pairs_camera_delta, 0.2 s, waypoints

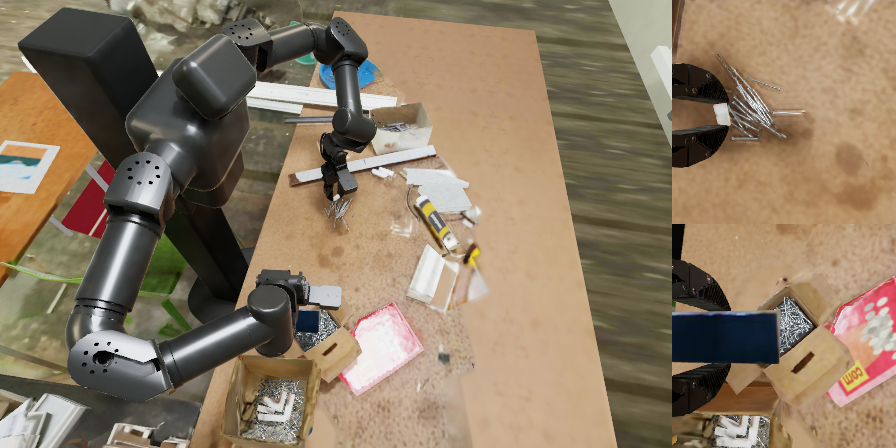R -114 253 946, 0 53 85, -5 85 -53, 60. L -2 -106 1300, 1 53 85, -91 35 -21, 25. Camera 1126, 0 -53 -85

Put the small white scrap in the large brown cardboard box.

R: position x=-6 y=+24 z=-26 rotation rx=-0.1 ry=+0.9 rz=+0.5 grip=-41 | L: position x=-9 y=+29 z=-17 rotation rx=-0.3 ry=+0.0 rz=+1.1 grip=-25
